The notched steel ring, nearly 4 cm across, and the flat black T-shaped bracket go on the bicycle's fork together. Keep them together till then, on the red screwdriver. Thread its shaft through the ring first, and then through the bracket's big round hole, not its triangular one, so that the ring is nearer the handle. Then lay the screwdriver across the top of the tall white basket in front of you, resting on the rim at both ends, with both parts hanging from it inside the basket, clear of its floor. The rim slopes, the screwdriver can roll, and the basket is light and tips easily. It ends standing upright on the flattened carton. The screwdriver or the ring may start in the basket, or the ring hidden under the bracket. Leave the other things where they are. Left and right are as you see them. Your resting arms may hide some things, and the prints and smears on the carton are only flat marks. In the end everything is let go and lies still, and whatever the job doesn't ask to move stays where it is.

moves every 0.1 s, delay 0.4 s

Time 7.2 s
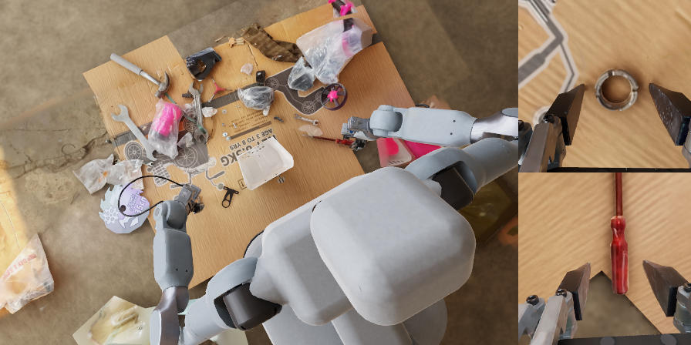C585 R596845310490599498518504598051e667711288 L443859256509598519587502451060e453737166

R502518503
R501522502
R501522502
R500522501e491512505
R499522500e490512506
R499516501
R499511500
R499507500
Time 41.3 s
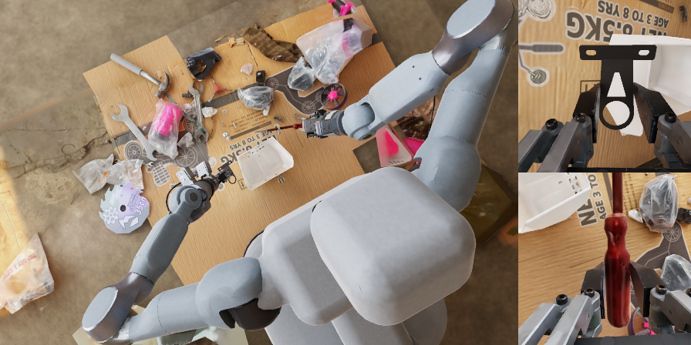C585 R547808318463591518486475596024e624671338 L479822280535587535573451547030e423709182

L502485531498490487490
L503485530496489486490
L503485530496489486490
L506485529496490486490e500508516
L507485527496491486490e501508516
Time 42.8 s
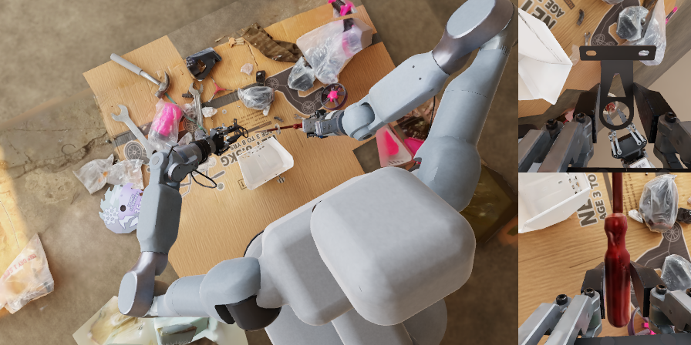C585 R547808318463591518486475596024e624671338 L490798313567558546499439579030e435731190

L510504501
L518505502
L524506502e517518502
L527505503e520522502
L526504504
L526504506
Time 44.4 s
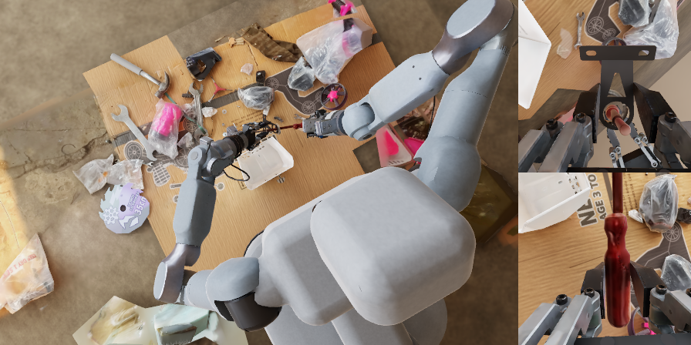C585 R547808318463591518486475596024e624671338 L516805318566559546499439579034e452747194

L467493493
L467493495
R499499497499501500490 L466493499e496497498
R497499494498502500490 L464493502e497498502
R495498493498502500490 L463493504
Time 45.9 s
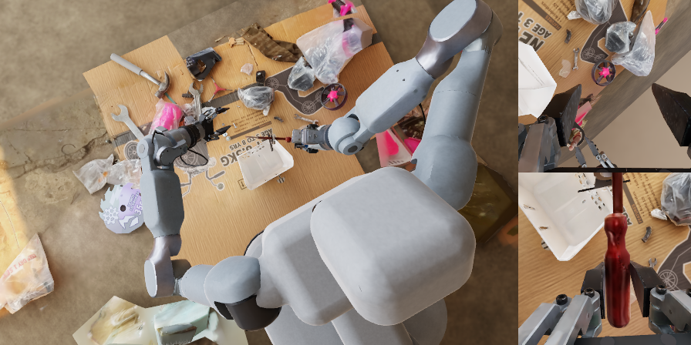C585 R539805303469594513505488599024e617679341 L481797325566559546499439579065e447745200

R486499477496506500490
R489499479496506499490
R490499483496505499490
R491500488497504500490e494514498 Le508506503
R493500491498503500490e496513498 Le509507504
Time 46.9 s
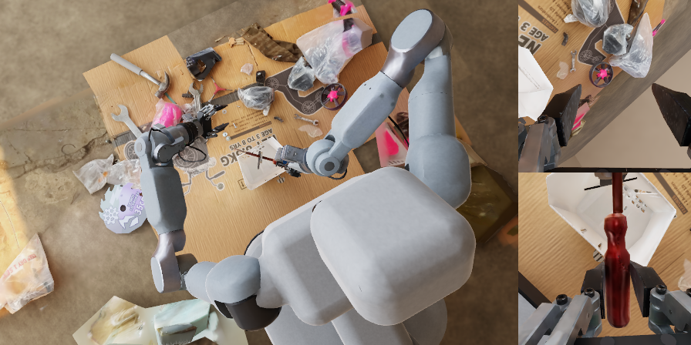C585 R528803283474596505526502596024e601694342 L480797327566559547499438579065e451748203

R496500495
R498500498
hold
hold
hold
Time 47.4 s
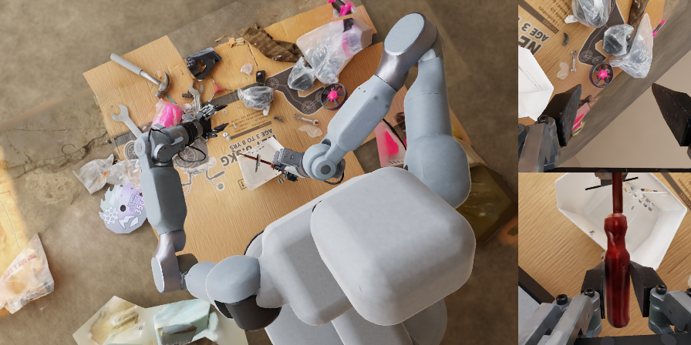C585 R526804279475597504530504595024e598697341 L480797327566559546499439579065e451748203

R496515501
R492529503500501500490
R496524502
R496525502
R493531502
R497525502e499517494
R498523502e501518493
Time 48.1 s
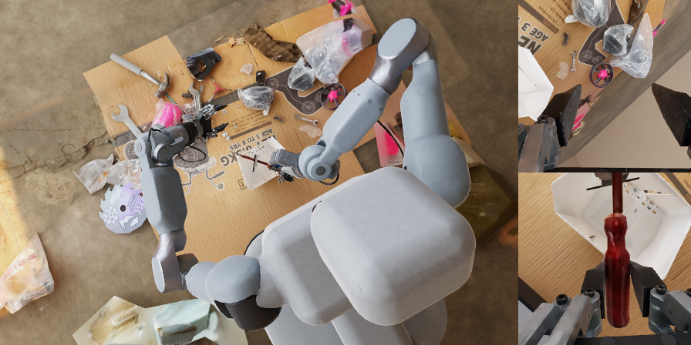C585 R524810280474597504531504595024e596701340 L480797327566559546499439579065e451748203

R495528501
R496526502
R498521501
R499515501
R500511500
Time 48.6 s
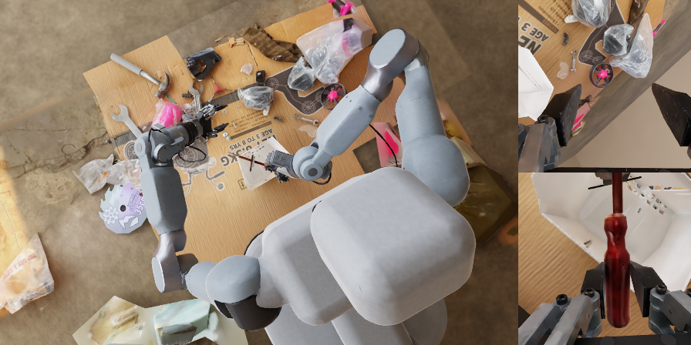C585 R521822281474597504531504595024e594708338 L480797327566559546499439579065e451748203

R500507500
R500505499
R501503499499500499522
R501501499499500499522
R500500500500500500518e503503499
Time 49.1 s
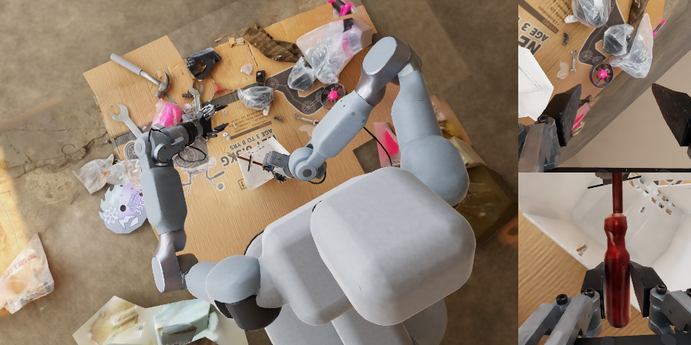C585 R519830281475597504531504595024e592713336 L480797327566559546499439579065e451748203

R500500500500500500505e503503499
R502501500
hold
hold
R501495500
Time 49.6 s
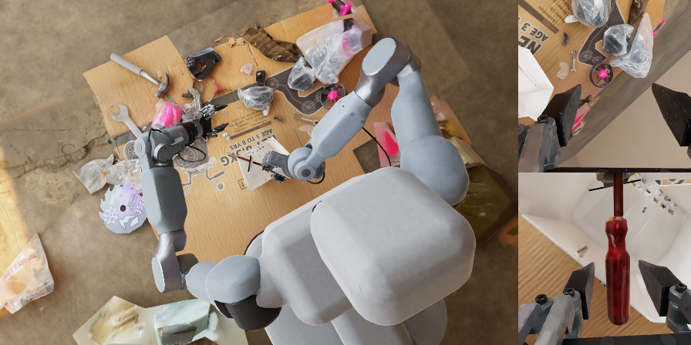C585 R519831281475597504531504595044e592713336 L480797327566559546499439579065e451748203

R502489500
R504477499500500500537
R504468500501500501537
R503460499500499501525
R503456498500499500508e518485505
R500462500e516490503
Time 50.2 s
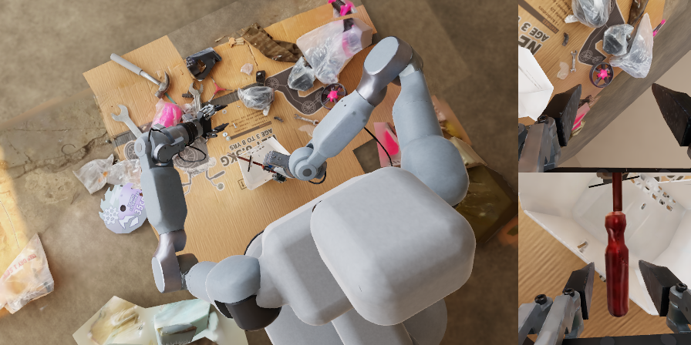C585 R521829281476597504532504595049e594712336 L480797327566559546499439579065e451748203

R499471497
R500485499
R499494500
hold
hold
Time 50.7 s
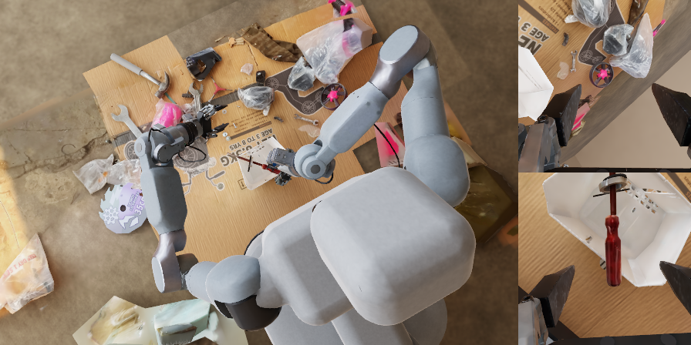C585 R523811281476597504531504595081e599706339 L480797327566559546499439579065e451748203

hold
hold
hold
hold
hold
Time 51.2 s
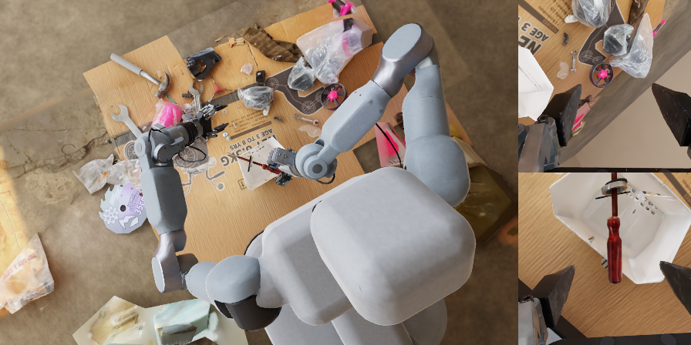C585 R523808280476597504531504595081e600705339 L480797327566559546499439579065e451748203

hold
hold
hold
hold
hold
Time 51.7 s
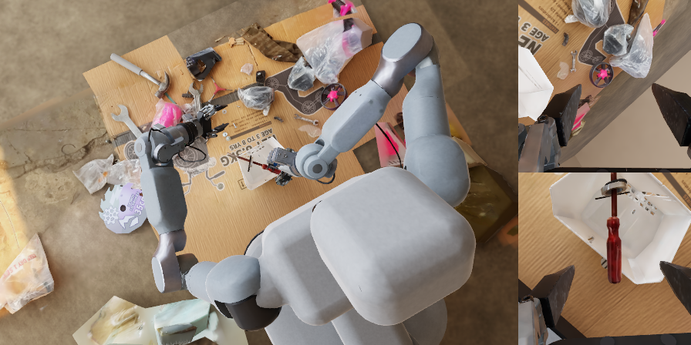C585 R523808280476597504531504595081e600704339 L480797326566559546499439579065e451748203

hold
hold
hold
hold
hold
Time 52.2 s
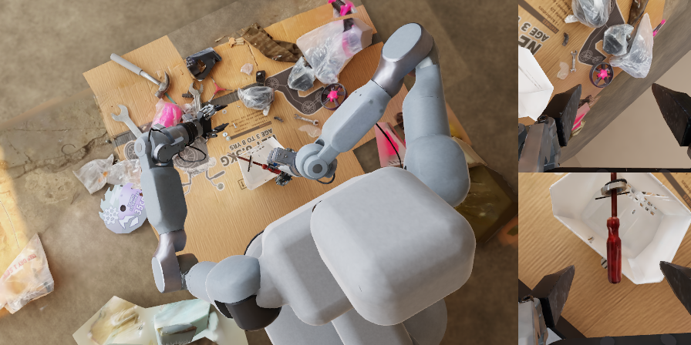C585 R523808281476597504531504595081e600704339 L480797326566559546499439579065e451748203

done
